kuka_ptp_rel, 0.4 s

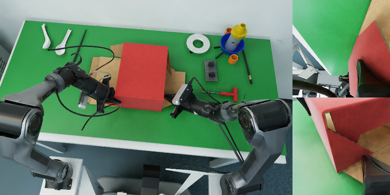R joints 18 112 -32 -51 -52 14, 311 -68 40, 43 77 -47, 88 -48 0, 0. L joints -8 98 -51 -48 54 -66, 268 129 76, -4 -59 -80, 100 -4 -1, 3. Camera -30 1 861, 38 2 -93, 7 -100 0

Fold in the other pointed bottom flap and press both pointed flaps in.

R: PTP_REL {A1 5.48, A2 0.47, A3 -0.80, A4 6.27, A5 1.30, A6 -1.21}
L: GRIP(0.0)
